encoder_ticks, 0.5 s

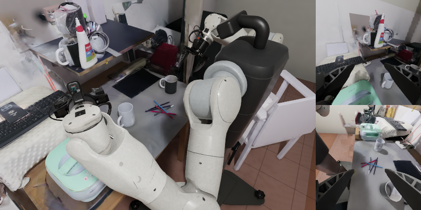R joints -92 -28 103 -128 22 34 81, 291 -152 242, 9 72 -69, 99 -3 10, 82. L joints 120 -46 -159 -122 -49 52 -49, 357 399 378, 88 -39 -28, -39 -92 2, 82. Camera -131 574 752, 48 -55 -68, -76 -65 -2
1000,1726,3219,591,2301,2431,2965,82,3409,1522,237,660,1490,2645,1485,82

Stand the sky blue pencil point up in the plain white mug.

1048,1787,3139,587,2294,2435,2975,82,3409,1522,237,660,1490,2645,1485,82
